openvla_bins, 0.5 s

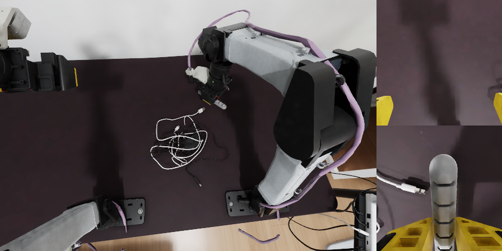R 87 -104 571, -2 37 93, 61 -73 31, 18. L -292 -90 308, -7 -7 100, 100 -7 6, 94. Camera 553, 3 -38 -93

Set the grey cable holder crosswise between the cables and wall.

63 99 141 131 90 37 30 128 128 128 128 128 128 255
